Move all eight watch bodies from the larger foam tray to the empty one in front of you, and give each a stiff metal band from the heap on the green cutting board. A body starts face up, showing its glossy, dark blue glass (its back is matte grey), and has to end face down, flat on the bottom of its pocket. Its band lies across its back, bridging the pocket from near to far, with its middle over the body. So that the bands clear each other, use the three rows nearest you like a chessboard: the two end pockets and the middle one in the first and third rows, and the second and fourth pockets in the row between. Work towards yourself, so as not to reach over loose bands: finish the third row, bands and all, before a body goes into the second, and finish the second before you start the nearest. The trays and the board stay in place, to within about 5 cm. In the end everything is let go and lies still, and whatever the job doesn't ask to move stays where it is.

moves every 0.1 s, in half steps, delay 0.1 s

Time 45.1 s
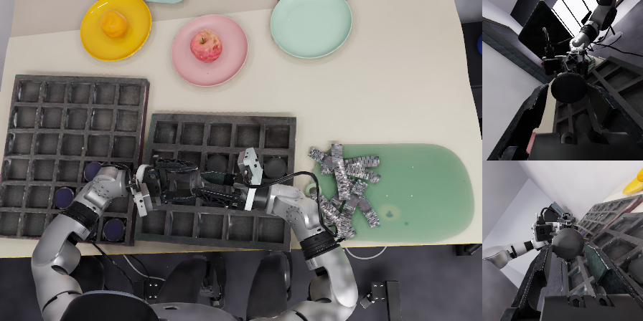C575 R450682286403484519501573569048e515682238 L453682286600503499497570429058e388670250

R516502505501506480490 L468504502499500514500
R508504506502506470490 L460506496498500526500
R494504506502506464490 L461504492498502534500
R481506511504508462490 L459508484498504542500
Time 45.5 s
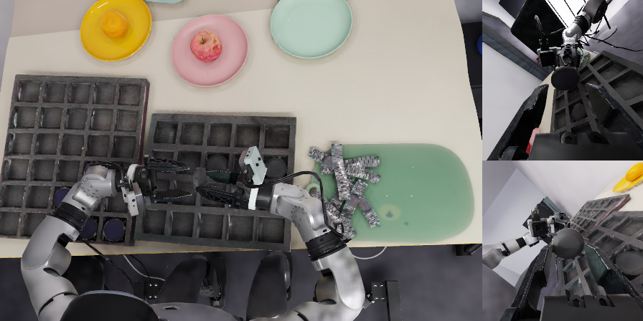C575 R452683287403499522515571569048e517680239 L446683286599517499488569429058e384666248

R477508515504508460490 L455510481496504542500
R469512518504508460490 L444514475497504544500
R463518518502506460490 L440518471496504542500
R457524521500506460490 L432520470498504542500
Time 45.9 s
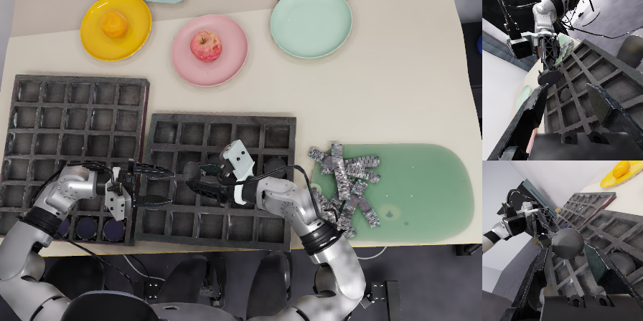C575 R447684290406522527535562571048e515676245 L436685282591542497469562428058e379658244

R453526521500506458490 L428522468499504544500
R471522514498506472490 L453514479500504530500
R473524516498506472490 L453516479498502528500
R467524522500508468490 L444520475498504532500
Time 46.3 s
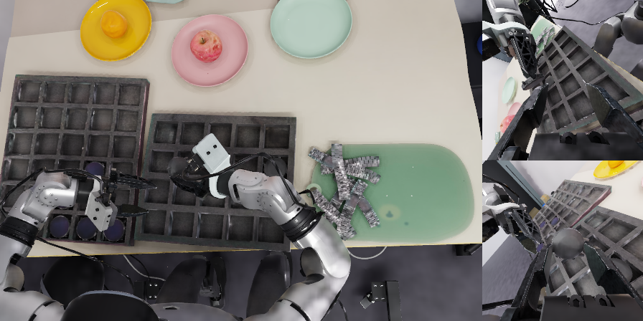C575 R440687293413540530548553570048e509674252 L426688277580560494455553428058e375652239

R471518518501506474490 L449516481500502528500
R473524518498506472490 L449516479500504530500
R467526524500508466490 L438520475498504534500
R469516518501504474490e447492527 L449516481500502528500
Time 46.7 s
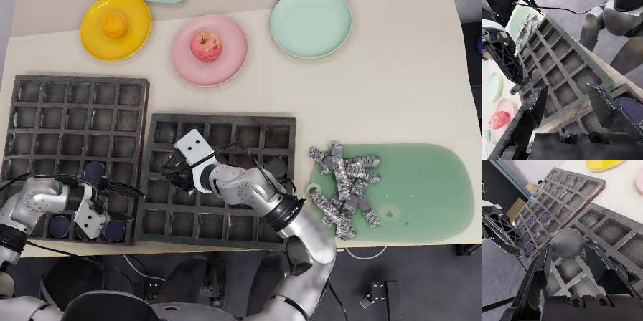C575 R433689297422554532558542570048e502672257 L416691273566574492444542429058e374648236

R475524517498506472490e445492521 L451518479500502530500
R473524524502508466490 L444520475498504536500
R470524532506510458490 L432526472499502544500
R469530526503508456490 L434526474497504544500
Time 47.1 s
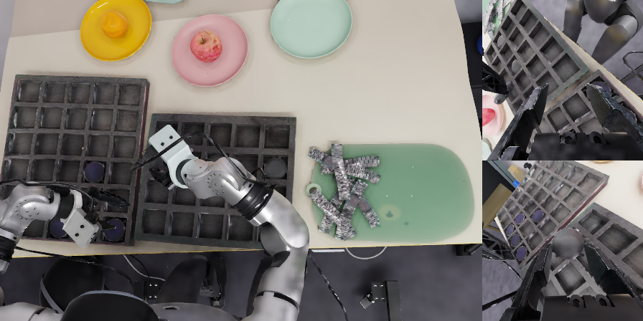C575 R426691299433566534566530569048e490668262 L407694269550586491436530430058e373645232

R479534523501508454490 L443526477497504546500
R483532521503508454490 L449526481497504546500
R495530518503510454490 L461524486499502548500
R501532514503510454490 L467522492497502548500
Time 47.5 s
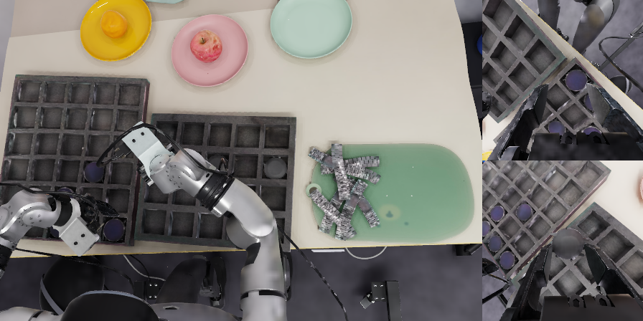C575 R421695302453580537572512568048e478661265 L398698265525596488428510432058e373643230

R509534510502508468490 L480524497498500532500
R513532509503506482490 L488526499499498516500
R513526509504504494490 L492524498500498506500
R504522506 L494522498
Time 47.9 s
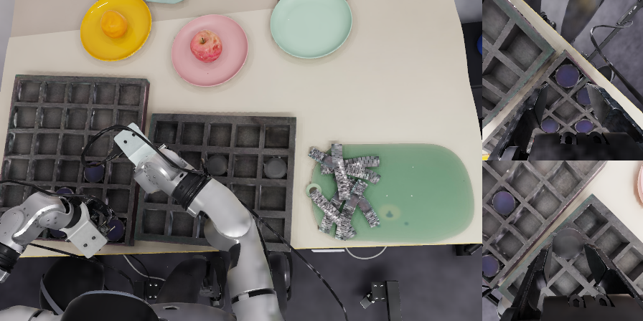C575 R421700303464585538576502565048e471658264 L396702264512598487427500432058e373643231

R502520504 L494520500
R502518504 L494520500
R502518502 L494522500
R500514502 L494518500
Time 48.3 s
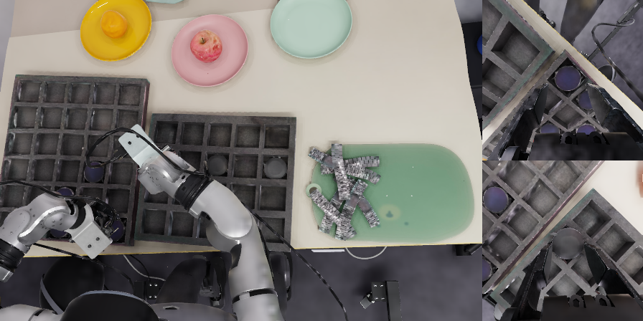C575 R422703303465585538576502565048e472659264 L397705264512598487426500433058e373644232

R500508502 L494510500
R500504502 L494506498
R502504502 L494504498
R502502502 L494504498
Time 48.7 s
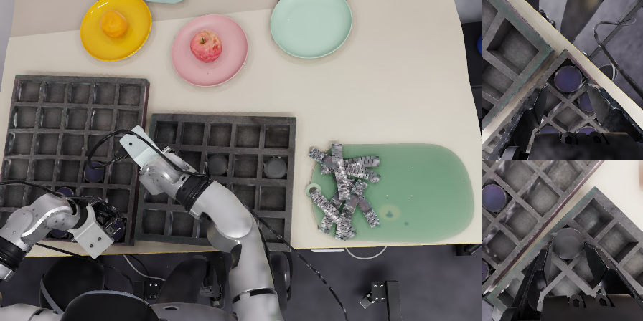C575 R422704303464585539576502565048e472660263 L397706265512598487426500433058e373645232

L494504498
L494502498
L496502500
hold
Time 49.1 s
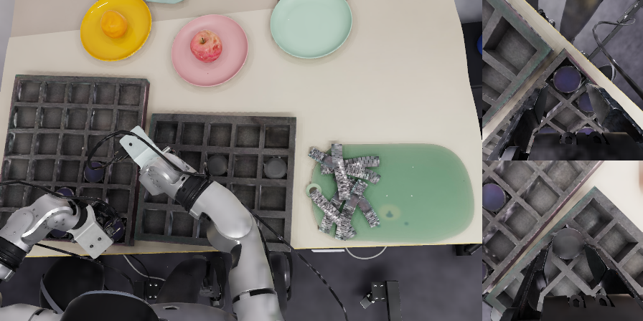C575 R422704303465585539576501565048e472660263 L396706264512598487426500432058e373645232

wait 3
R500504500
R502508500
R502514498
R502518500
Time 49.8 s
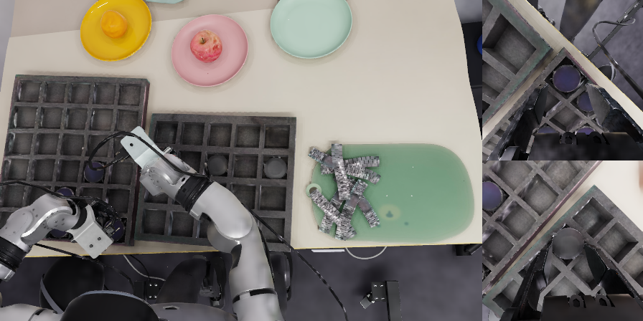C575 R422705303466585539576500565048e472661263 L396706264511598487427499432058e373645232

R500512494
R499508488
R499504488
R500502494
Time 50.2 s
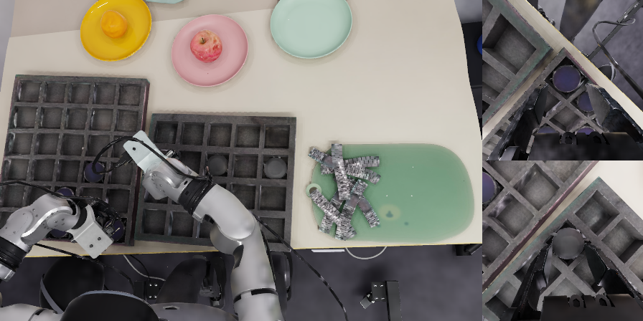C575 R422708301466585540576499565048e472663263 L396706264511598487427499432058e373645232

R502504498
R500508498
R502506500498500500514
R502504500498500500508
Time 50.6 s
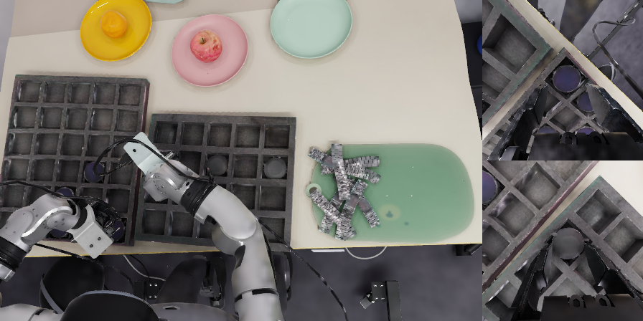C575 R422708301465585540576500565050e473664263 L396706264511598487427499432058e373645232

R502504498
R500504496
R502504498
R502504498
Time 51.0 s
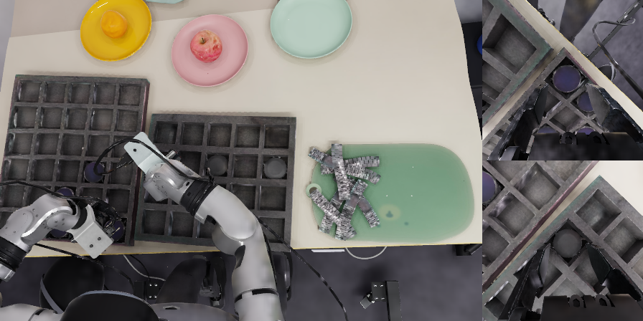C575 R422708302465585540576500565056e473663263 L396706264511598487427499432058e373645232

R502486498500496498500
R502468498502494496500
R508466498507482488500
R508468502513472483500
R518478503517466477481
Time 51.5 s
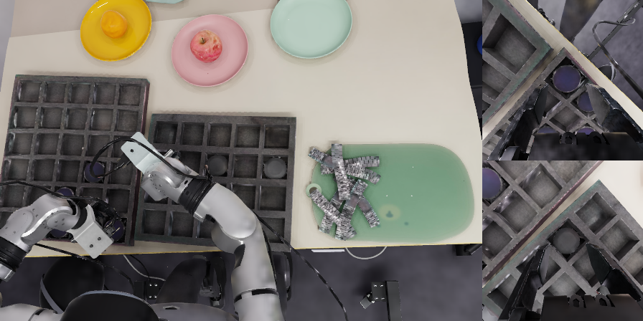C575 R423705301466586539570495572056e474661264 L396707264511598487427499432058e373645232

R526484502517464475481
R536484502517462475489
R542482502517462475500
R550482501517462475500
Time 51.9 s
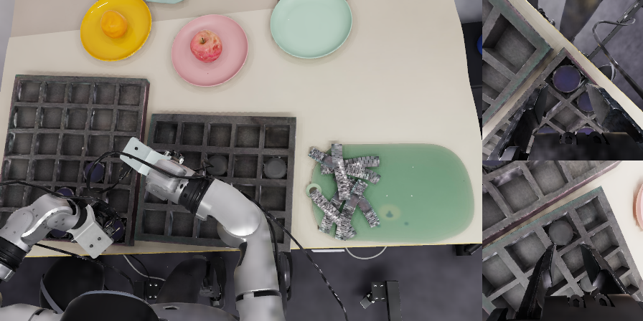C575 R429703300470587538550480584037e478657266 L396707264511598487427499432058e373645232

R552484499517462475500
R560484499517462475500
R562484498517462475500
R566484498517462477500
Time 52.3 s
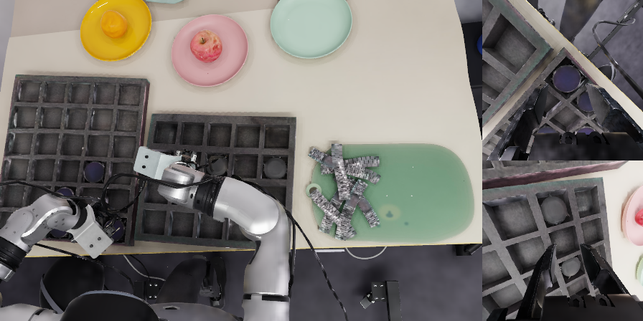C575 R440701300475589538526468591037e487651267 L396707264511598487427499432058e373645232

R566484498517460479500
R570484498515460477500
R568486496513458477500
R574486498515460477500
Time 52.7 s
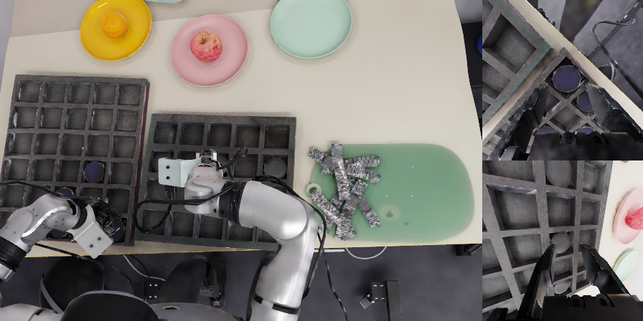C575 R454699299478590539500460592037e498644265 L396707264511598487427499432058e373645232

R576488498515460479500
R546490499511472487500
R546490501509472485500
R556488503511468483500
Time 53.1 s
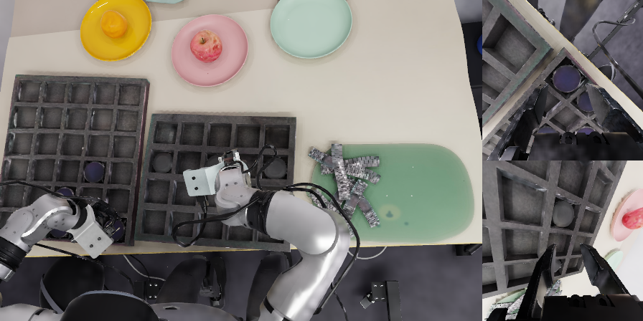C575 R465699297480590538478458588037e508639260 L396707264511598487427499432058e373645232

R550486507511476487500
R552492503509472485500
R560490503511468483500
R552488505511474485500
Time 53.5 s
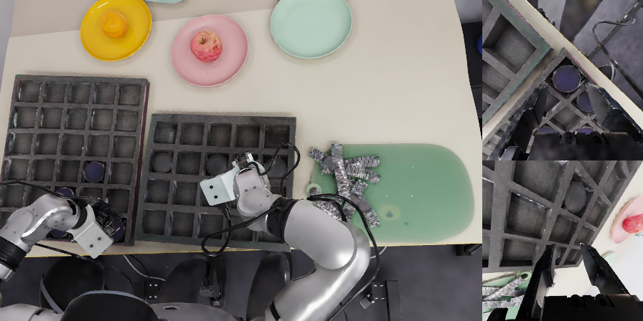C575 R476698297482590539461457582037e514636254 L396707264511598487427499432058e373645232

R548494501509470483500
R560492503509466481500
R552490505509474485500
R556492505509472483500
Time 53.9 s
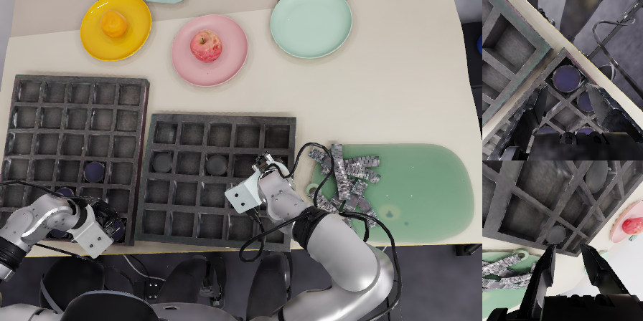C575 R487697296484590540445459572037e520635248 L396707264511598487427499432058e373645232

R562494502509468481500
R580492503511464477500
R580494501509460475500
R576494502509458475500
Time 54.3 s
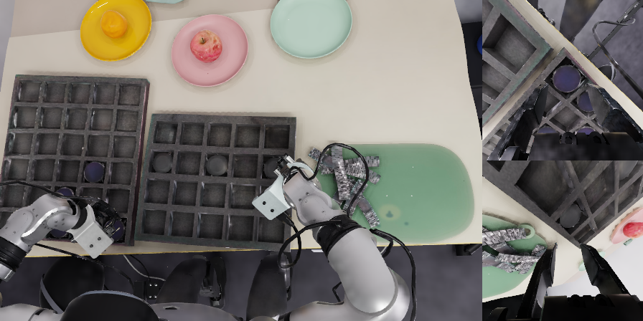C575 R497697295486591539427464557037e524634242 L396707264511598487427499432058e373645232

R576496502509458475500
R572496500508460473500
R568498500506460474500
R562498500506462474500
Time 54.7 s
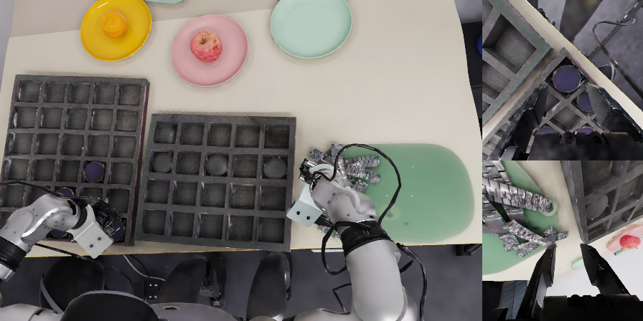C575 R509697294489591540410474535037e525634239 L396707264511598487427499432058e373645232

R560500501507462476500
R552500501507462476500
R546500501505464476500
R532500502503476482500
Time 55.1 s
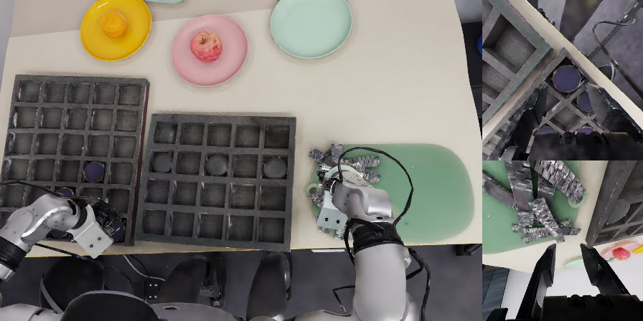C575 R517698294492591540402486512037e526635238 L396707264511598487427499432058e373645232

R524500503503476482500
R522500505505472480500
R518506503503476484500
R510510503503484490500
